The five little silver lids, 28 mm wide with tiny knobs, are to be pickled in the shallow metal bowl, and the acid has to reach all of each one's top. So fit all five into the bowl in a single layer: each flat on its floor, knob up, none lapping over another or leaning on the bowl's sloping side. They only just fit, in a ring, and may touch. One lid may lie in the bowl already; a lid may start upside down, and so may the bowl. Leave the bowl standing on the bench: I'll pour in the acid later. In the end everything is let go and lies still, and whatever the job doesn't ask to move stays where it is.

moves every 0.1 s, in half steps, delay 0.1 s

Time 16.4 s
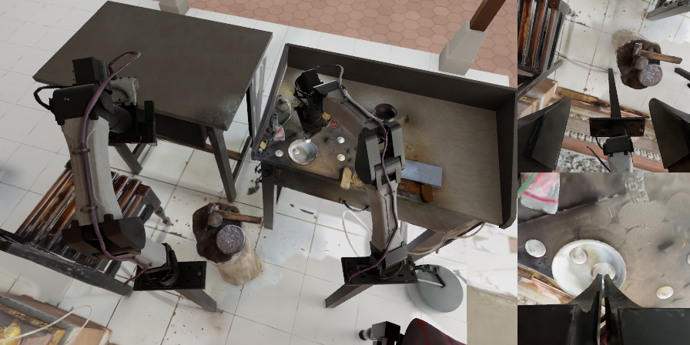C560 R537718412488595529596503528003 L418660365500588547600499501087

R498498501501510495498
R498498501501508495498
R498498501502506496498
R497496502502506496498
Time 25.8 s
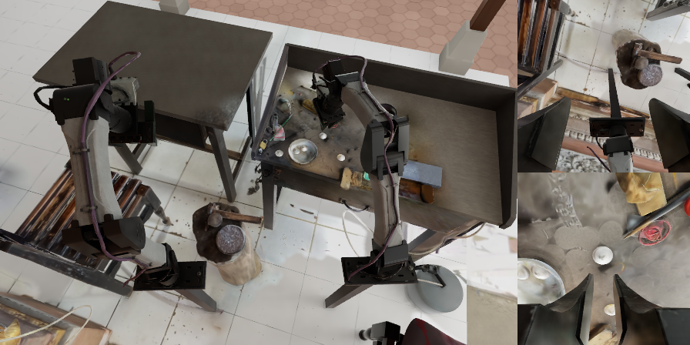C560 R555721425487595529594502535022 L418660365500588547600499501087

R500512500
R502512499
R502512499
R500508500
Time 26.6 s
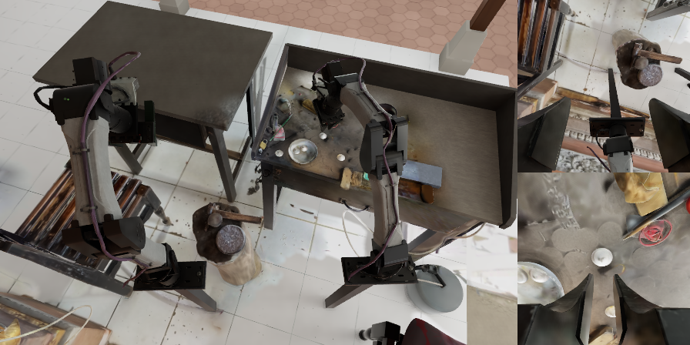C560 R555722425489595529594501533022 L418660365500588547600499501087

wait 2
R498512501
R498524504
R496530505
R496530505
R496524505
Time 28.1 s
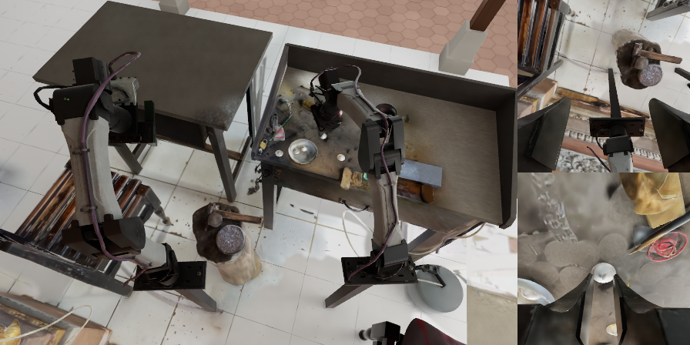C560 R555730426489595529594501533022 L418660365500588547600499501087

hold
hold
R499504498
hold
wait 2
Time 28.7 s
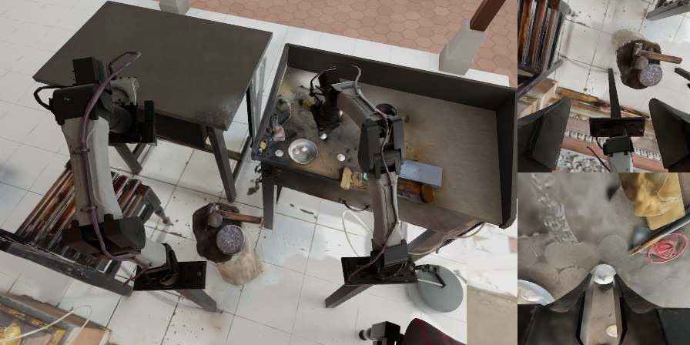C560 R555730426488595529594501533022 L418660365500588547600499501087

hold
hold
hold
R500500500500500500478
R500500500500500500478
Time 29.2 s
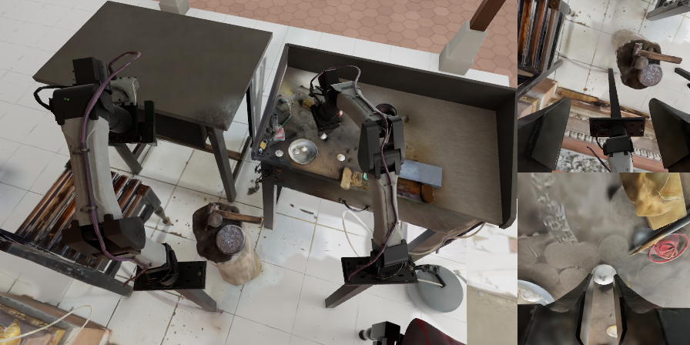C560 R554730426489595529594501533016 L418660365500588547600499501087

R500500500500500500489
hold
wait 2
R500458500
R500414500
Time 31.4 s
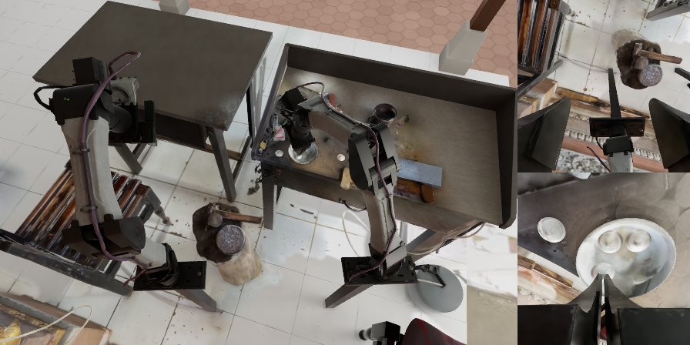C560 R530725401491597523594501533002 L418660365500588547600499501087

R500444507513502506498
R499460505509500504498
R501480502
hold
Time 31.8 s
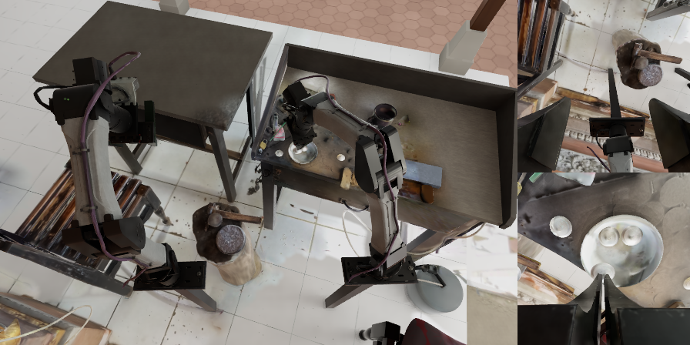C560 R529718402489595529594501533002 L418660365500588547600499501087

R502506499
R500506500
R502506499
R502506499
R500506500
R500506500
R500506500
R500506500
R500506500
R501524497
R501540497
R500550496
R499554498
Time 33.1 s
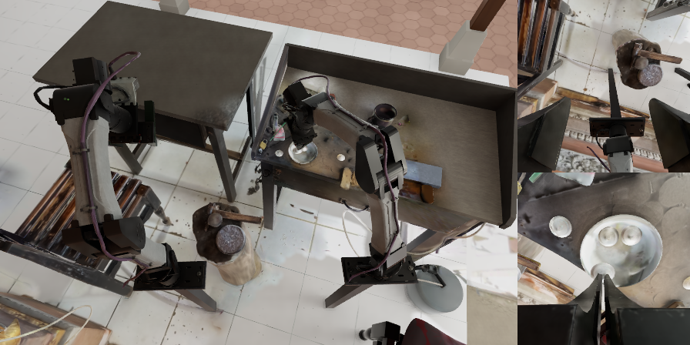C560 R530719401489595529595501533002 L418660365500588547600499501087

R497548502
R496542505
R495540503
R495540503
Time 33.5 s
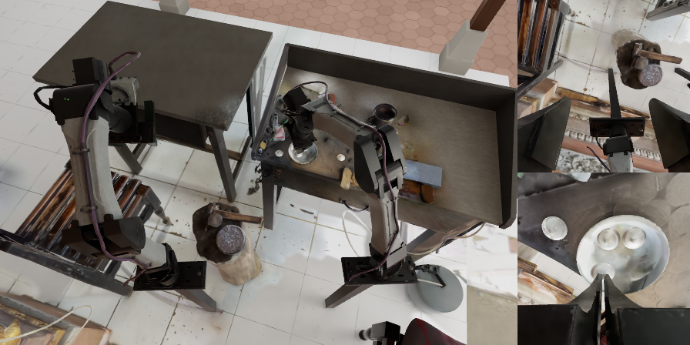C560 R530723401489595529595501533002 L418660365500588547600499501087

R497542502
R498542501
R498538501
R498530501
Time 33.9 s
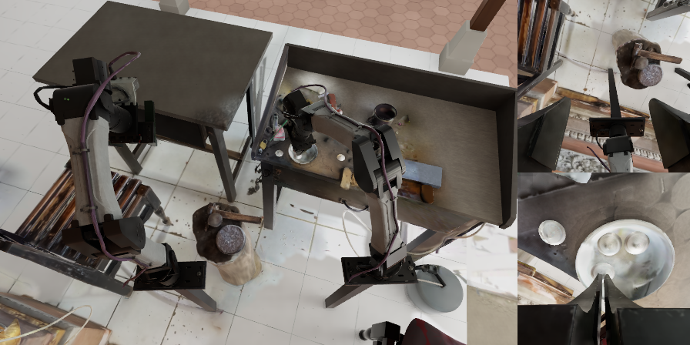C560 R530726401489595529594501533002 L418660365500588547600499501087

R498526501
R499524498
R499522498
R499522498
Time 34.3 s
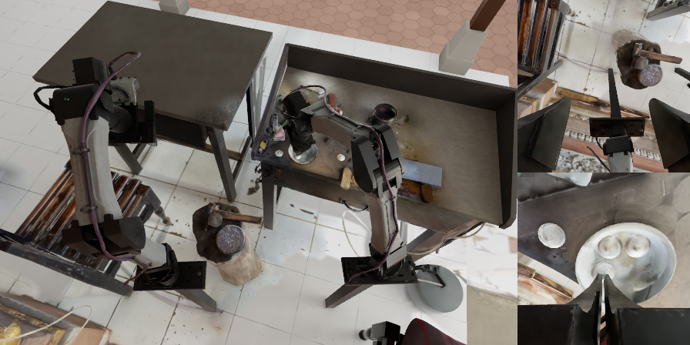C560 R529727401489595529594501533002 L418660365500588547600499501087

R499520498
R499514498
R500506500
hold
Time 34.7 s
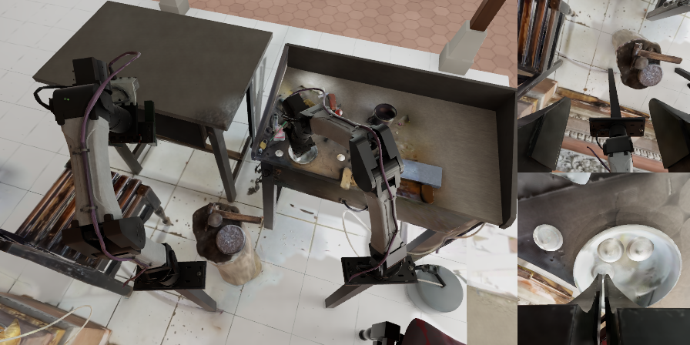C560 R529729401489595529594501533002 L418660365500588547600499501087

hold
R498502501500500500514
R500502500500500500510
R500502500500500500508
hold
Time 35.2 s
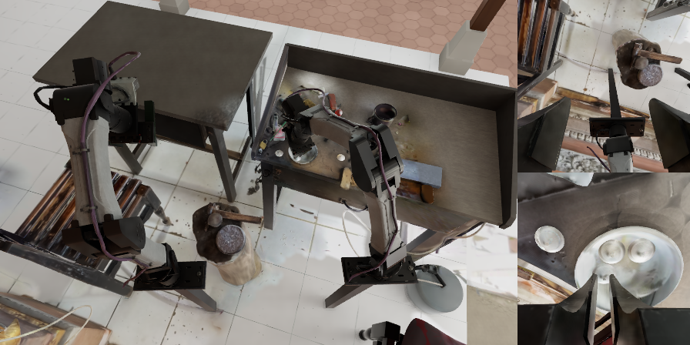C560 R529730401489595529594501533013 L418660365500588547600499501087

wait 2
R502454499
R502410499
R518392499500502500509
R532390500501502502509
R576420488498502501507
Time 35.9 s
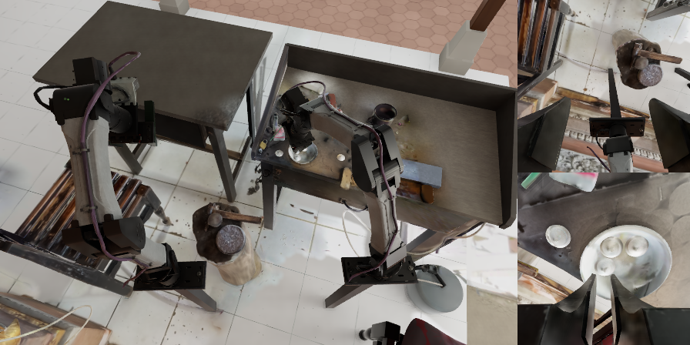C560 R528723403489595529594501533018 L418660365500588547600499501087

R610432487
R631438491504502502500
R630446490
R615458491506496506500
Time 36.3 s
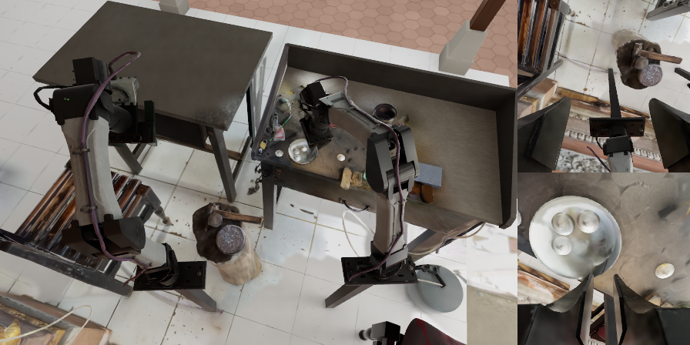C560 R546719401494596527596498528021 L418660365500588547600499501087

R607468494507492508500
R584486498508492509500
R562498503510490510500
R527502507513490511500
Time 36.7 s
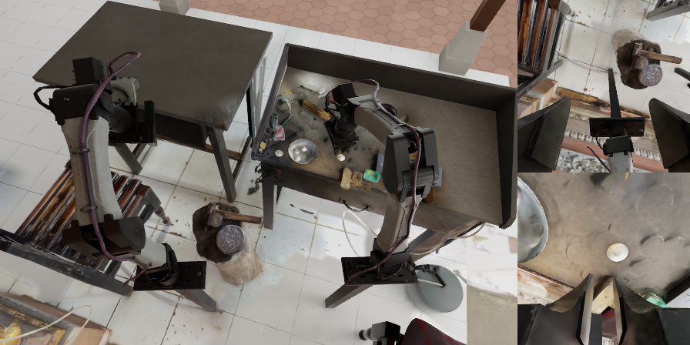C560 R566722399496597524597498525021 L418660365500588547600499501087

R505500513513490511500
R492480518516492512500
R489470520515494510500
R490466515512494509500
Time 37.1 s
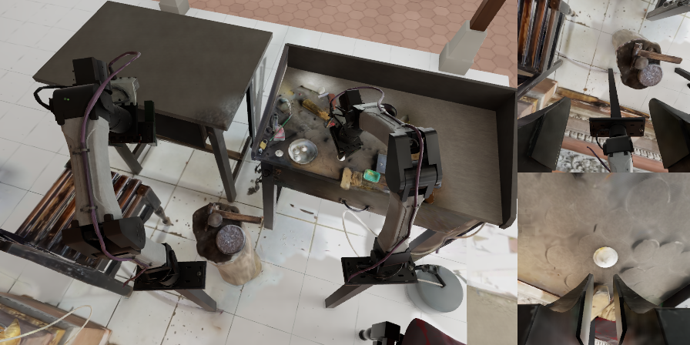C560 R569727398494597524596499527021 L418660365500588547600499501087

R492466509509494508500
R491466508509496508500
R492468507509496508500
R492468507509496508500
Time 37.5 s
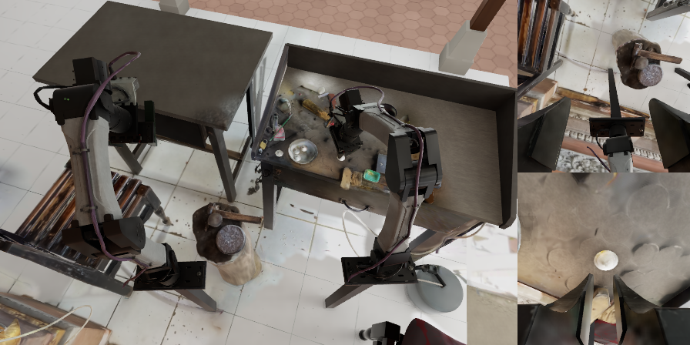C560 R568727399493596526596499528021 L418660365500588547600499501087

R497472506507498505500
R499484503
hold
hold
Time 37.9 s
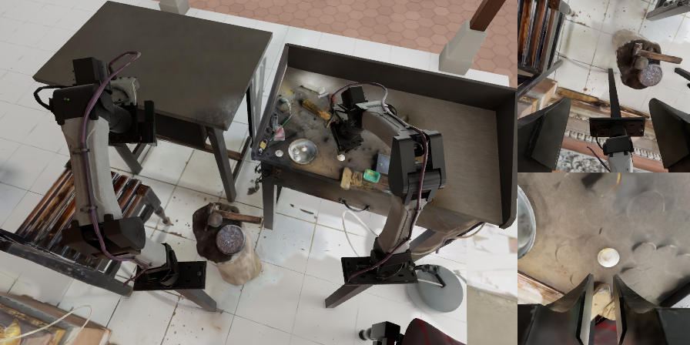C560 R567723400490595529595501530021 L418660365500588547600499501087

hold
R505514504
R506524506
R507532508
R507538508
R505538504
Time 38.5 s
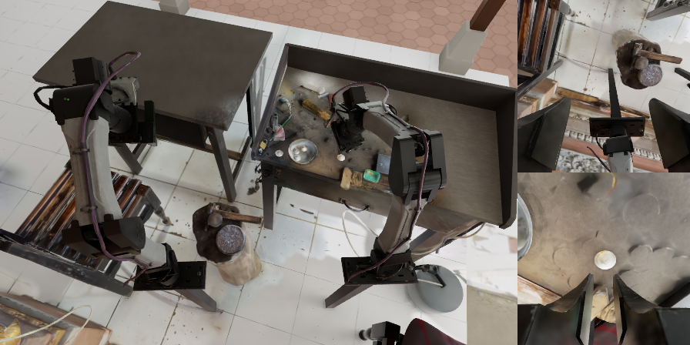C560 R568723401490595531596501529021 L418660365500588547600499501087

R501542502
R499548498493500500500
R500554496493500500500
R500556493493500500500
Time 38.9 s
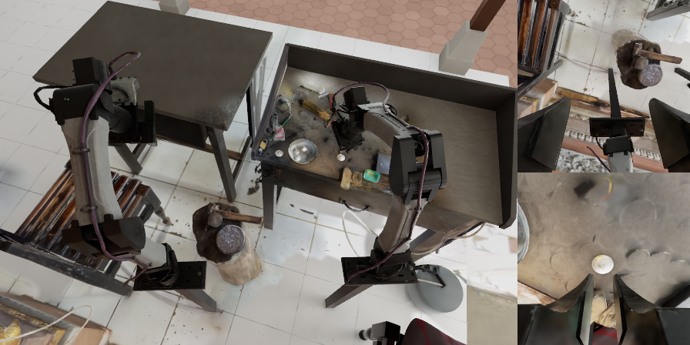C560 R568724402489594533596501529021 L418660365500588547600499501087

R500548496493500500500
R501540497493500500500
R500534500493500500500
R501534497493500500500
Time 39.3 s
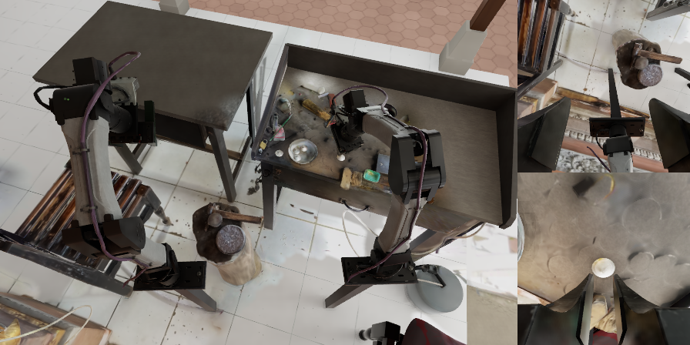C560 R568726402489594532596501529021 L418660365500588547600499501087

R501532497492500498500
R501532497492500498500
R500528496495500499500
R500514500
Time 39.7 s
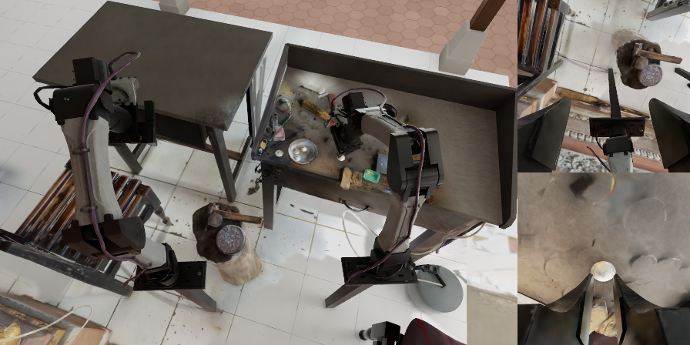C560 R569730401489595530596502529021 L418660365500588547600499501087

hold
hold
hold
R500502496
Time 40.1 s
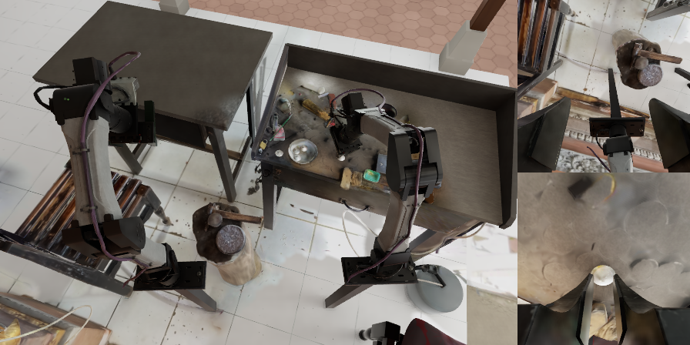C560 R569730402489595530596501529021 L418660365500588547600499501087

R500502496
hold
hold
hold
R499500498499500498479
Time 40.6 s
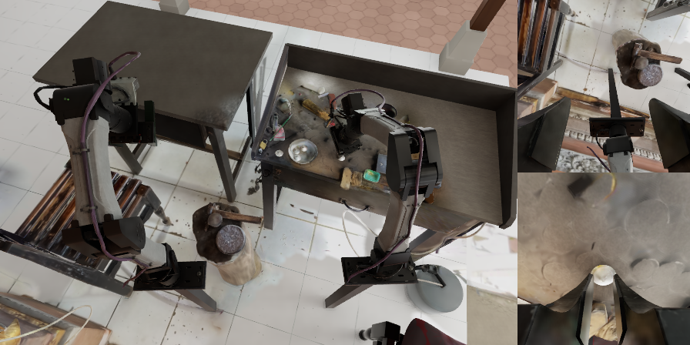C560 R569731401489595530596501529021 L418660365500588547600499501087

R502498499499500498479
R502500499499500498488
R502504499
R501504497
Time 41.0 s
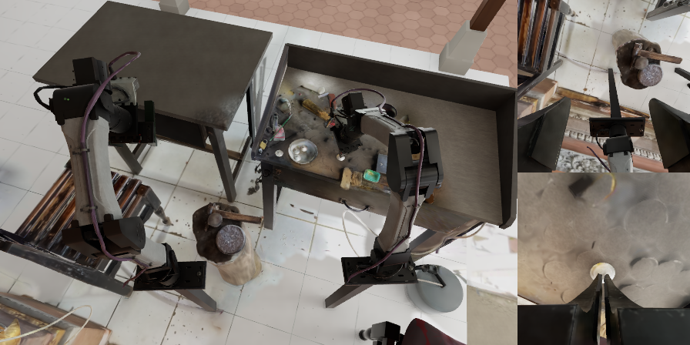C560 R569730401489595530596501529003 L418660365500588547600499501087

R502504499
R502460499
R501414497
R483392503
R468384509
R438414504
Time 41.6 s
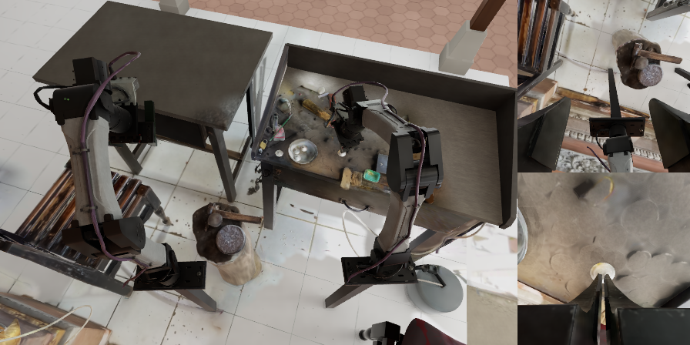C560 R568723403489595529595502530003 L418660365500588547600499501087

R411444498
R398470499
R396488504496508500498
R416498507496510498498
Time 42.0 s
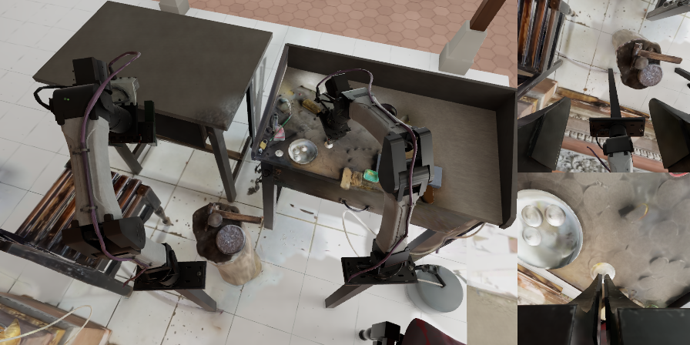C560 R553715405487595530594502534003 L418660365500588547600499501087

R431498508499512498498
R456500507502512499498
R472504507502512499498
R488498507502510499498
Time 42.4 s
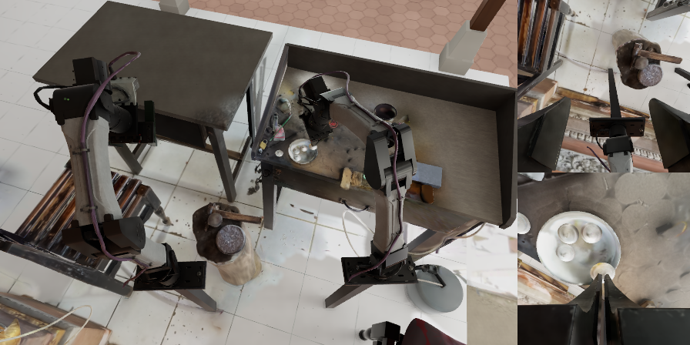C560 R542718406488595528594502534003 L418660365500588547600499501087

R493490511504508500498
R494480513507506500498
R494476513507506500498
R494476513507506500498
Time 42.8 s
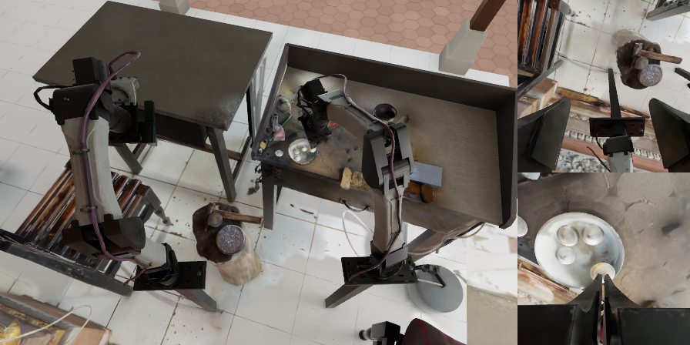C560 R542721405489596526595502532003 L418660365500588547600499501087

R494476513507506500498
R493480508505504501498
R497488502
R499494498
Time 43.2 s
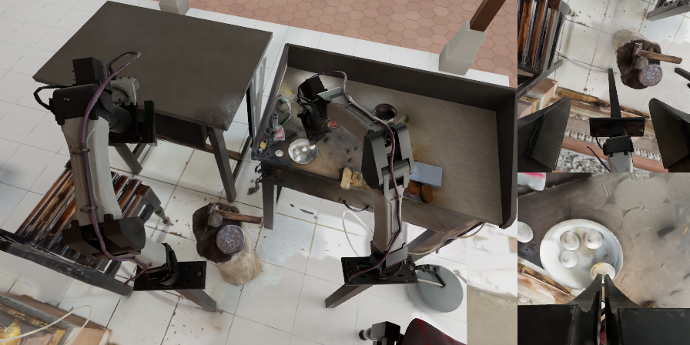C560 R541719407489595529595501530003 L418660365500588547600499501087

R501494497
R501494497
R501494497
R499494498
R499494498
R500494500
R500494500
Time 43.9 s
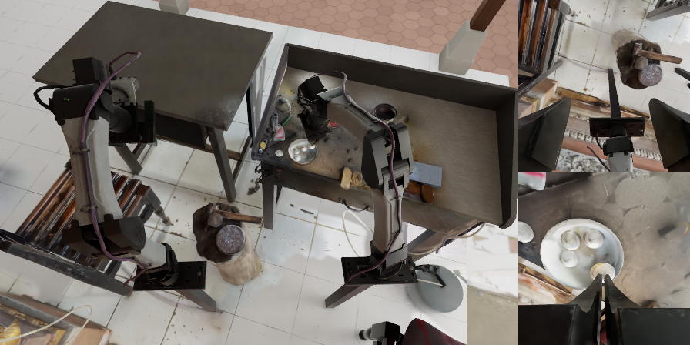C560 R541719407490595528596501529003 L418660365500588547600499501087

R500494500
R500494500
R500512500
R499528498
R501540497
R501546497
R498542501
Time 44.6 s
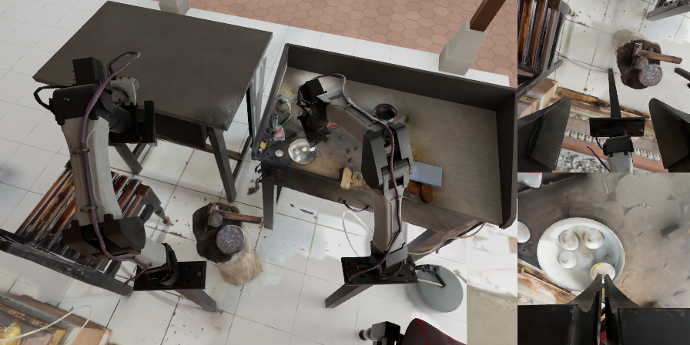C560 R541722406490596527596501529003 L418660365500588547600499501087

R497532506
R497532506
R498534504
R498538501
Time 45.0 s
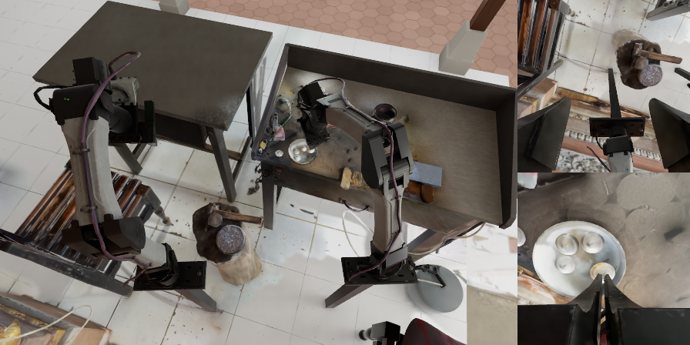C560 R541724406490595528596501529003 L418660365500588547600499501087

R500542500
R500540500
R500536500
R499532498
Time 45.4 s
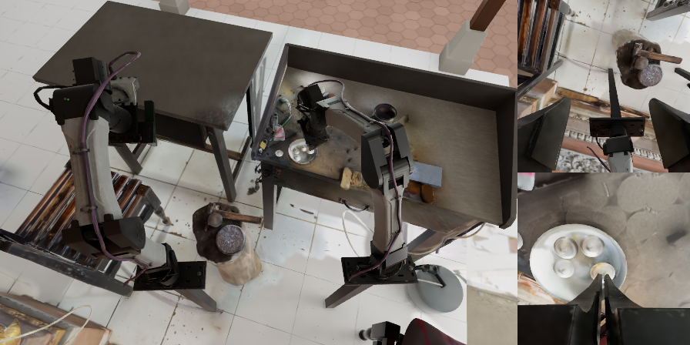C560 R541726406489595529596502529003 L418660365500588547600499501087

R501532497
R501532497
R501526497
R500520500
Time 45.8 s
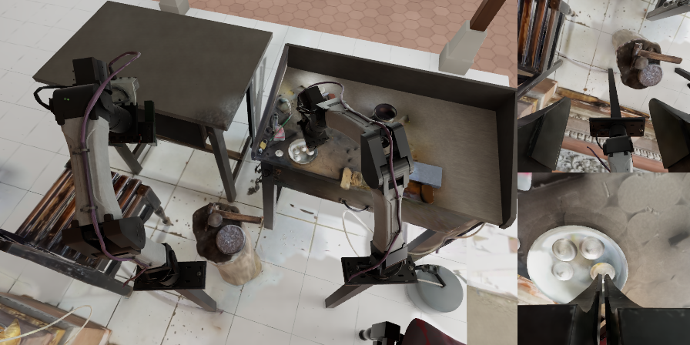C560 R541727406489595530596502530003 L418660365500588547600499501087

R499518498
R501514497
R501508497
hold
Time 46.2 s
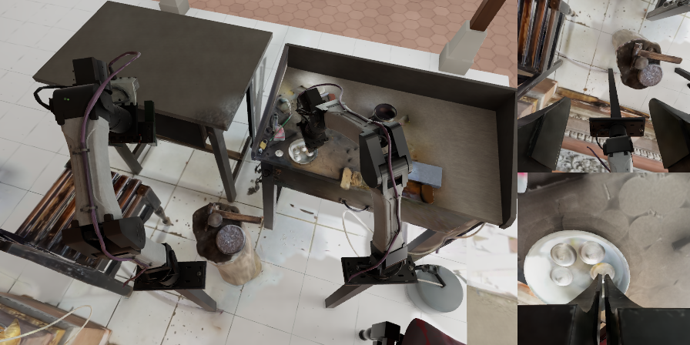C560 R541729406489595530596502530003 L418660365500588547600499501087

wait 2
R501500497499500498514
R501500497499500498510
R501500497499500498508
hold
